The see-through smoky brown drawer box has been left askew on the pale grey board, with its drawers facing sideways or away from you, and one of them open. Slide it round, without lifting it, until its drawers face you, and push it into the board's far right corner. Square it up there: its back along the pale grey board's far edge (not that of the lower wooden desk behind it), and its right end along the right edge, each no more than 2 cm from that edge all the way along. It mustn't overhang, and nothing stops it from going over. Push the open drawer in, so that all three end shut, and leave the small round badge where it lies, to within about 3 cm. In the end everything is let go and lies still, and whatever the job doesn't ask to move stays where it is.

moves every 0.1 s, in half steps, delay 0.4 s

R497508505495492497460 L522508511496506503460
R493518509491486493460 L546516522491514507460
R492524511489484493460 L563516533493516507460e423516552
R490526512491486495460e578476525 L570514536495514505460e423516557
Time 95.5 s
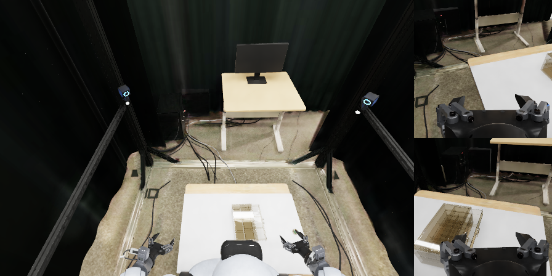C546 R596778343479557580597500525090e590738196 L436780341525559577596497471090e430730195

R492526511491488495460e576470525 L571518530495514505460
R491530507489488495462 L571516532495514505463
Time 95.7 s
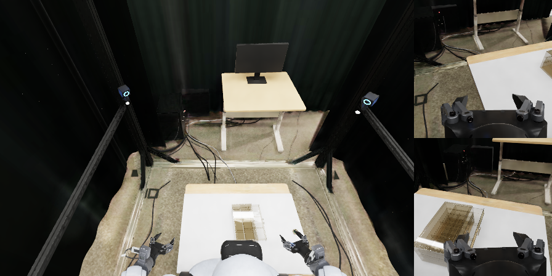C546 R595779343478559578596499528072e593738197 L438782342526562574595498469071e427731197

R491528509491488495478 L570518534495514505479e387484599
R492526511493488495493e561478534 L569518532495514505495e370462622
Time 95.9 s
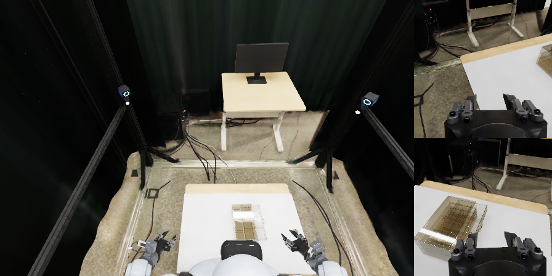C546 R594781345475562575594498533044e600738200 L444784346527564571593500464043e420733202

R492526511491488495500e568470539 L565526527491514507500
R491530509489488495500 L565524527493514505500
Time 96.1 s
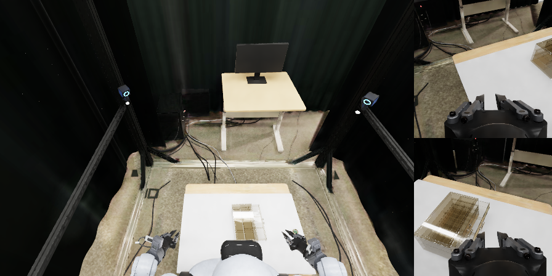C546 R594782346474564573593497536023e607735201 L449786348529566569592500461021e415734206

R491528509491488495500 L563522531495514507500
R492526511493488495500e559472546 L563524531493512507500e447482651
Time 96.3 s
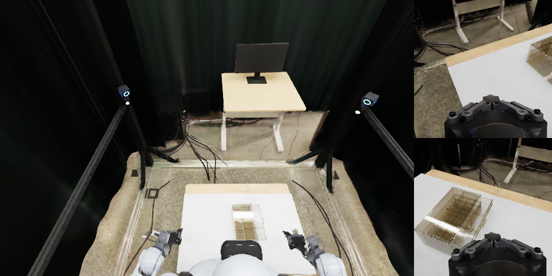C546 R593785347472566569591497540000e611735205 L456787352531567567591501458000e405734216

R492526511491488495500e564462551 L563524531493512507500e461482653
R493530507489486493500 L559522532493514507500
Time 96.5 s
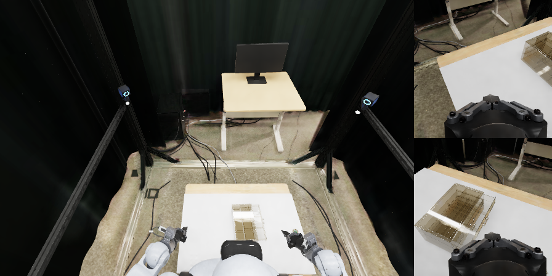C546 R592788348470569565589496545000e620731209 L464790355533571563588501453000e391730232

R493528509491488493500 L561522534495514507500
R492526511491488495500 L560520538495512507500
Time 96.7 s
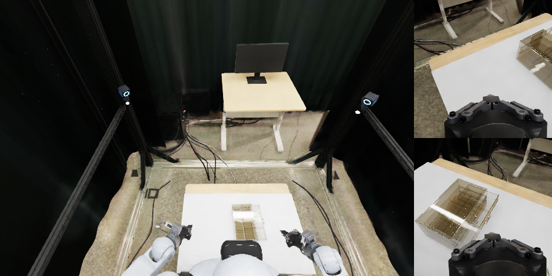C546 R591790350468571563587496549000e625730214 L470792358534573560586502449000e386729245

R492526511491488495500e553456563 L561522534493512507500e514488629
R494526513491488495500e557442571 L560520536495512507500
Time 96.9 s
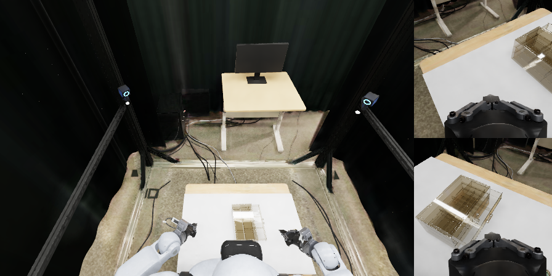C546 R590793351467574559585496553000e631726219 L477794361535575556584502446000e383728260

R495530509491488493500 L560520538495512507500
R495530509491488493500 L558522536495512507500e536484612
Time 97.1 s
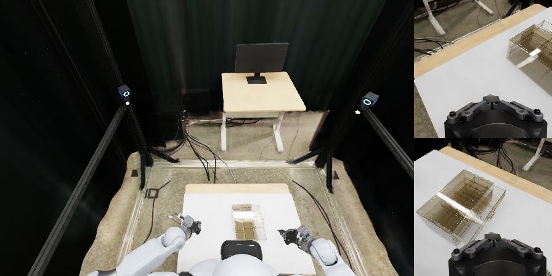C546 R589795352466576555582496557000e635725224 L483797364535577553582502442000e383728273

R493526509491488495500e539448575 L556520538495512507500
R493526511491488495500e539434585 L558522536495512507500
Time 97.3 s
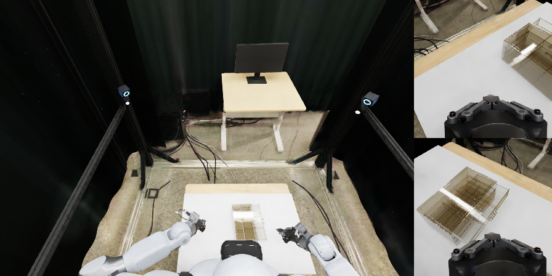C546 R588797353465577553581496559000e639722228 L488798366536579550580502440000e384728283

R497528510491488493500 L558522538495510507500
R497528510491488493500 L556522538495510507500e558470595
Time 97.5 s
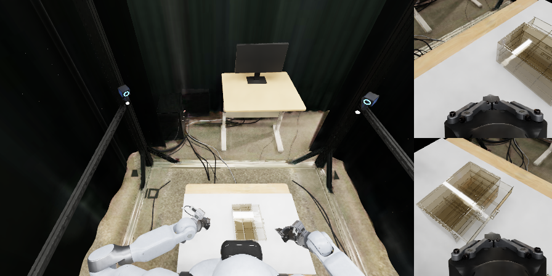C546 R587800354464580548577496564000e644717237 L496801370537581546576502436000e388727296

R495526511493488495500e507502549 L554522539495510507500e559466589
R495522511493490495500e501516536 L548518536495510509500
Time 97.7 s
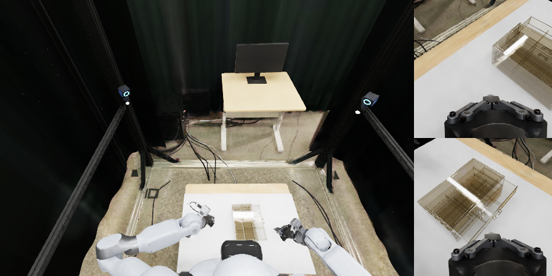C546 R585802355463582544574497567000e648712244 L502803373537583542574502432000e392726306

R499516508495494495500 L532514526497506507500
R497510508498496498500 L527510520498506502500
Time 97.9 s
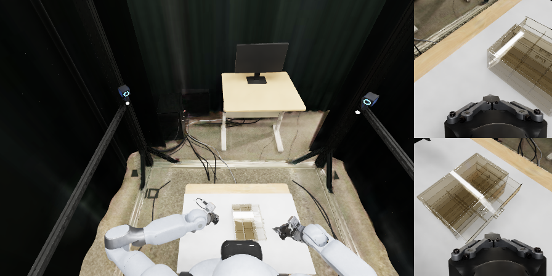C546 R585805356463584540571498571000e650709252 L508805376537584539571501430000e398724316

R497512507496494499500 L524512515496506503500e532470540
R499512506495496497500 L523508517499504504500e535462544
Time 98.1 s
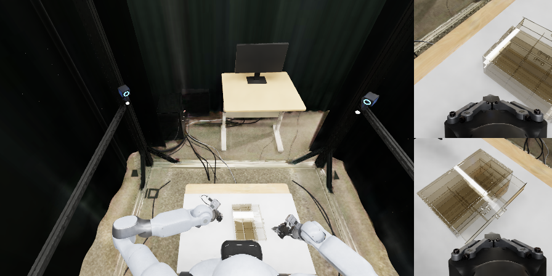C546 R584807357463585537569498573000e651709255 L513807379537585536569501427000e402722322

R497508507498496498500e501500522 L517506518499504504500
R496506503e503490522 L512508512
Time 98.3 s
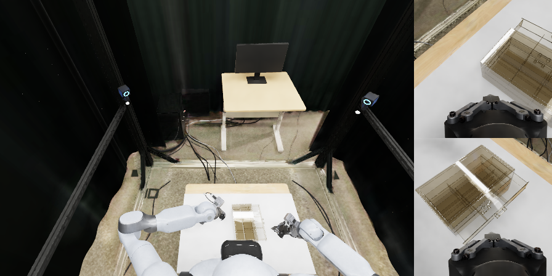C546 R584809358464587534566498575000e650712258 L518808382536587534566501425000e408720328

R505506503498498498500 L510506511498502502500
R500506502 L511504507e522460529
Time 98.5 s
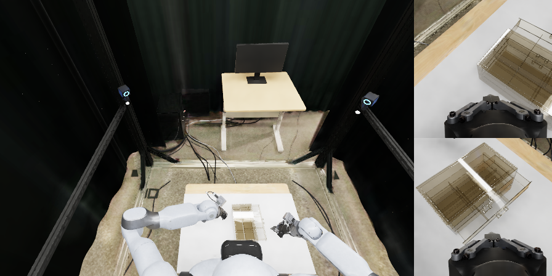C546 R584810358464588532565499576000e650714259 L520810382537587532565500424000e410719331

R501506504498498498500 L511502508498502502500e525448533
R498508500e502496516 L504502512
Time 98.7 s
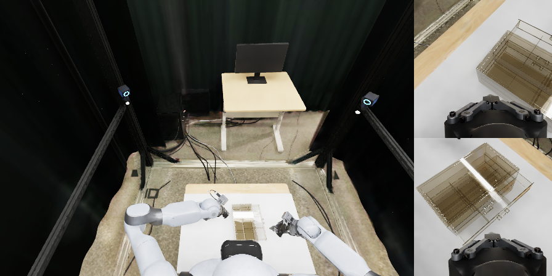C546 R583811359464588531563499577000e650714261 L522810384536588531564501423000e413716335

R499506504498498498500e502492516 L505504509500504502500
R502504500 L507504503e519466518
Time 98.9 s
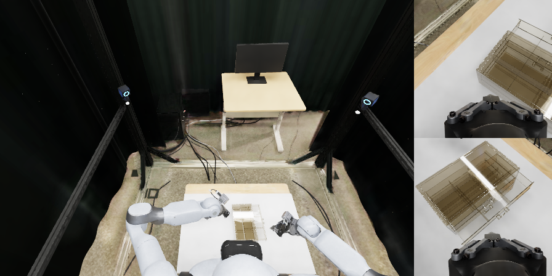C546 R583811359464588530563499578000e650714262 L523811385536588530564500423000e415715336

R504502501 L503500506e514466516
L497498507
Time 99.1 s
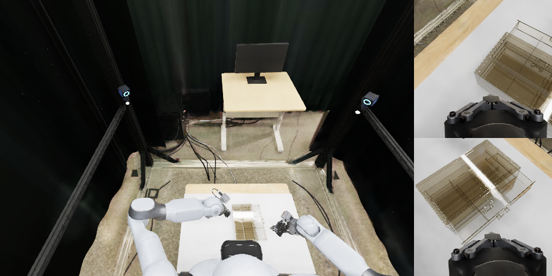C546 R583812360464589529562500578000e650715263 L524811385535589529563501422000e418710339

hold
hold
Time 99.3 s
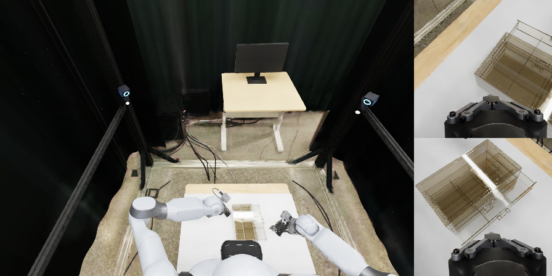C546 R582812360464589528562500579000e650714264 L525812386536589529562500422000e419709340

hold
R500524500 L500524500
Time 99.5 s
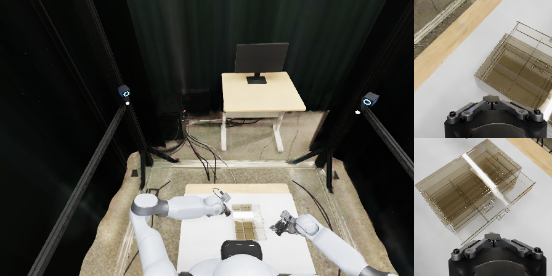C546 R582812360464589528561500579000e650714265 L526811386535589529562501421000e420706342

R498546498 L502546500
R487552496 L505556495
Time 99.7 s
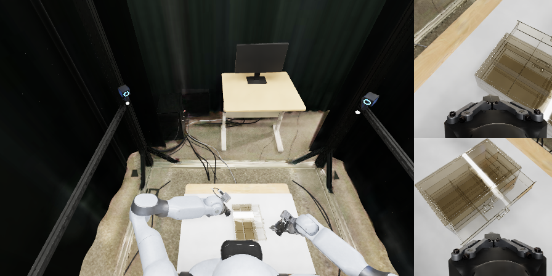C546 R583812360464589528562500579000e650714265 L525811386535589529562501421000e420706342

R483544496 L514550496e537500519
R461524497 L522528499e542484522
R443508500e490526518 L519508503
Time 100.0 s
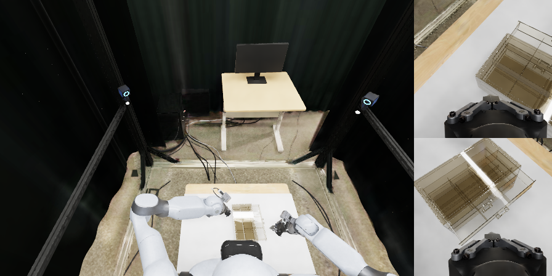C546 R583813360465589528561499579000e650715265 L526812387536589529562501421000e421706342

R427498498e489526522 L511498507
R427496496 L503500504
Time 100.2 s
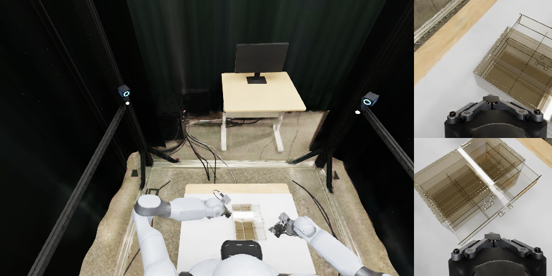C546 R582819360465589528561499579000e648719265 L526818386535589529562501421000e423709342

R439496495 Le516474512
R457496494 L502500502e520468513
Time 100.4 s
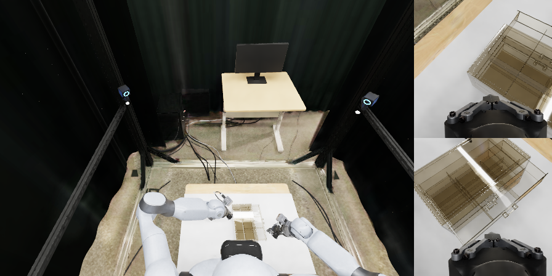C546 R580822359465590528562500578000e647722265 L529821385536589528562500421000e427708345

R475498492500502500500 L507498507500504500500
R482498486500504500500 L512498512500506500500
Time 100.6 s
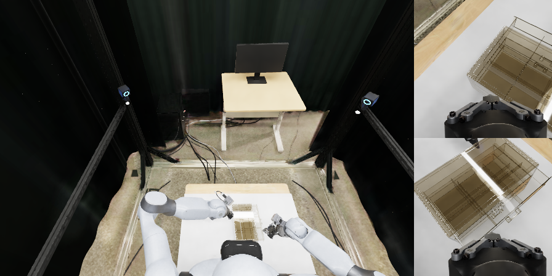C546 R572822360465589528562499578000e646724269 L530821386535589529562501421000e429707346

R477498477500508502500 L522498523502510500500
R465498471498512502500 L532496528502514500500
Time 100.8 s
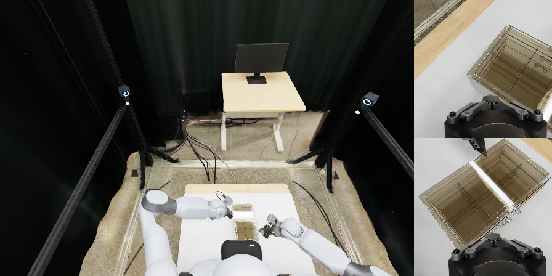C546 R566822360465589528562500578000e646724273 L530821386535589529562501422000e430705346

R447498465498516502500e499494520 L545496534500520500500e557474520
R437496469500518502500 L556498536500524498500e568474523
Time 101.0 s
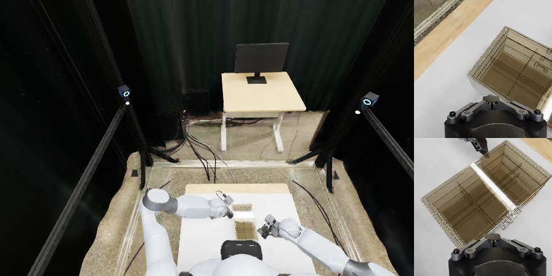C546 R565822359466589529563499577000e646723274 L530822387535589528561501421000e431704347

R426494474501518504500 L561496534502526500500
R422492481499520506500 L560498526502526500500
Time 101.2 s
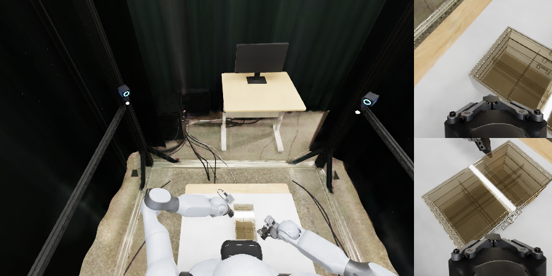C546 R564822358467589531567499574000e647722275 L532822389536589527557501418000e434703348

R424492493501520504500 L564498513500526500500
R426494503501520504500 L566498507500524500500
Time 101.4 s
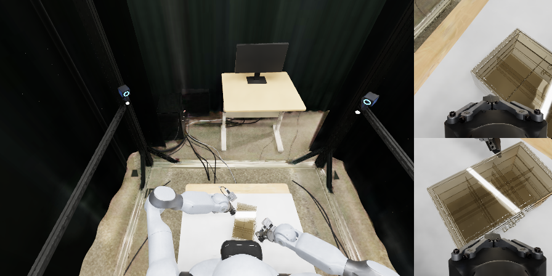C546 R560823355471590533572498569000e647722277 L537822392539589523551500414000e439702350

R427494514501520504500 L566498497500526500500e557510504
R433494526501522504500e453554549 L565500489500526498500e551516501
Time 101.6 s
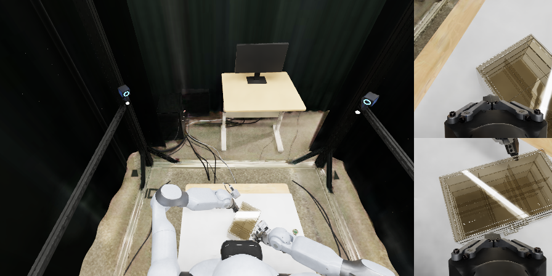C546 R556823353472590535576498565000e645724278 L541822395540589521545501411000e444700351

R444494532502520502500e458536557 L558502482500522498500
R459494536502516500500 L551504473498520498500
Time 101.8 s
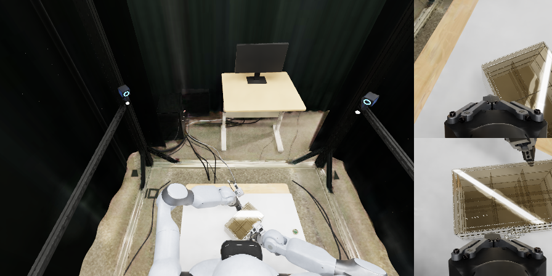C546 R548823352476590537582499557000e642731281 L549821396542589516534501406000e452700352

R470496531502510502500 L536506469498514500500
R480496529502506502500 L523506475498508500500
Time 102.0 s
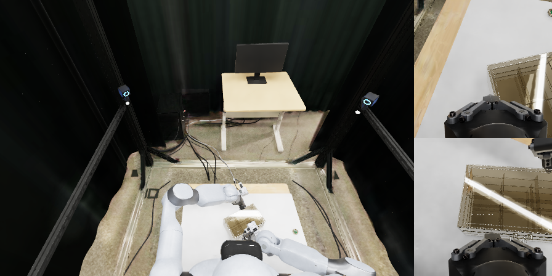C546 R541823353478590538586500550000e637737284 L555821397543589513525502403000e457701353

R500494514502512500500e497488533 L496490488499500496500e471510498
R512492502502520500500e504480528 L474476500499494490500e437506499
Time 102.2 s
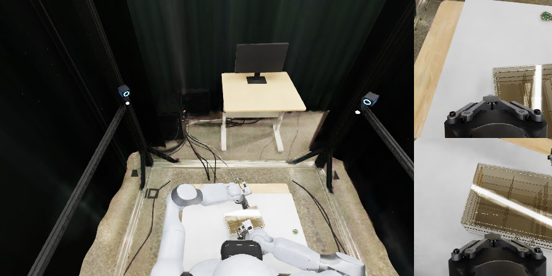C546 R536823356480590540589500545000e633741289 L561820396545589510519502402000e461702353

R523492491502518498500 L452466505498490488500
R520494481498514498500 L447460510501490490500
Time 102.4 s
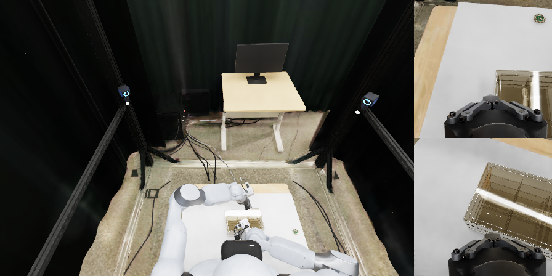C546 R533823358481590540591501542000e630743292 L564820395545589509515502401000e463702353

R515496478498512500500 L452460507501492492500
R516496482498514500540e510486501 L448474491503492492500
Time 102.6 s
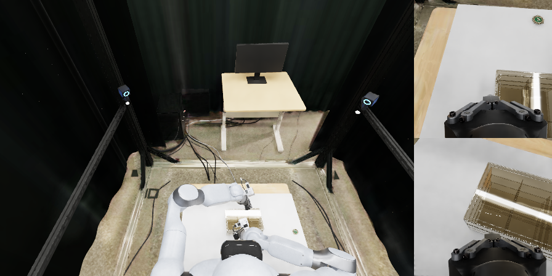C546 R533822359483589542593501537000e630743294 L562819394547588509516502401000e460703353

R520500481498514500540e510486501 L442486476503492490500
R518500483500512500540 L441496466501494492500
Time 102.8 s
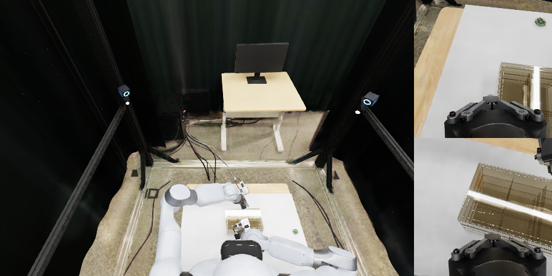C546 R536822358486589543595499531000e630742295 L557816396549586511521501402000e452703352

R520506483498512500540 L440498464501494492500
R520510483498512500540 L440498460501494492500e419508467
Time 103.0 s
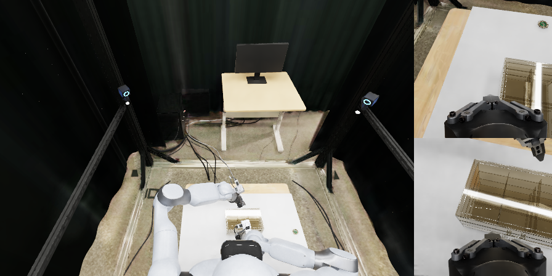C546 R538822356488590543596500526003e631741294 L551813397551585514524501403000e444701351

R520510487498512500540 L438502462499492492500e422510465
R519512491498514500525 L444502460499492492500
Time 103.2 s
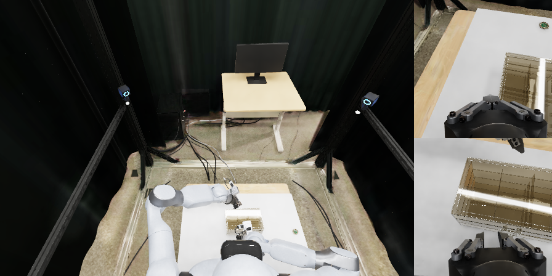C546 R540821354491590543598500522032e632740294 L545811395553583517528502404000e436700349

R518516495500514500511 L446500461501492492500
R516518496500512500500 L446502463501494492500
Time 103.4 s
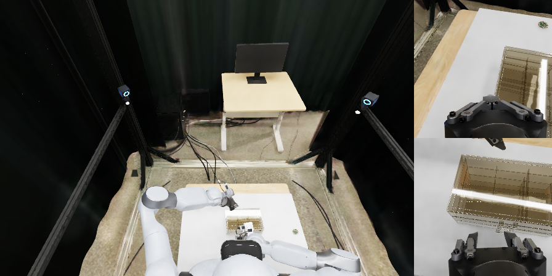C546 R542822353492590543598500517057e632740293 L539811393555581519530502405000e429700347

R510512497498508500500 L468504472499496494500
R506510499498508500500 L475502477499496496500e468508474
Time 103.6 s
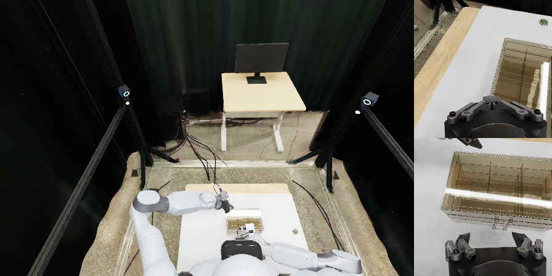C546 R544823352494590543599500513083e633740292 L532811390556580521533501406000e421701343

R506510501500508500500 L477500479501498496500e468508474
R506510499500506500500 L473502480499496496500
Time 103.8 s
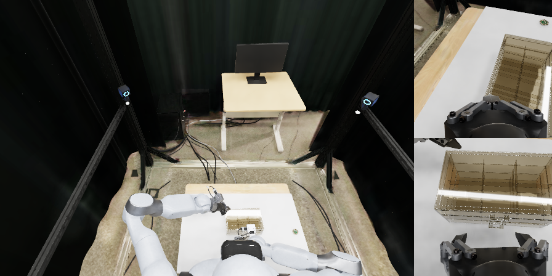C546 R545825351496590543600500508089e633741291 L526811388558578524536502407000e414701339

R506508499498504500500 L481500482
R504506499498504500500 L486500484499498496500
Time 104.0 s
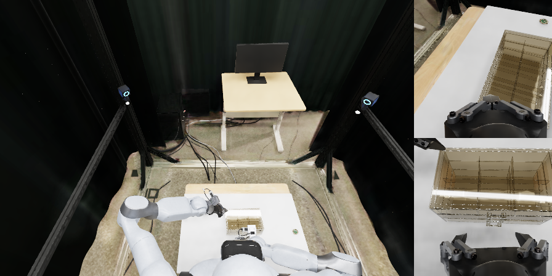C546 R546826351497590543600500507089e633741290 L523811386558577525538501407000e411702337

R502506502 L488500486
R500504500500504500500 L490502485
